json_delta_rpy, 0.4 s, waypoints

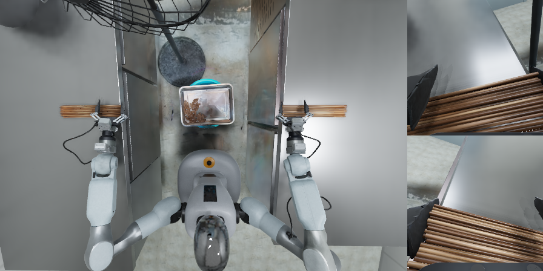R 576 -381 807, 95 -3 -30, 6 -95 30, 92. L 579 476 807, 95 1 -31, -7 -96 -27, 92. Camera 530 20 1600, -14 2 -99, 0 -100 -2

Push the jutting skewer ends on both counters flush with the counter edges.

{"right": {"position": {"x": -16.1, "y": 34.6, "z": 19.5}, "rotation": {"roll": -0.3, "pitch": -0.7, "yaw": -0.4}}, "left": {"position": {"x": -18.0, "y": -29.2, "z": 17.6}, "rotation": {"roll": 0.4, "pitch": -0.4, "yaw": 1.1}}}
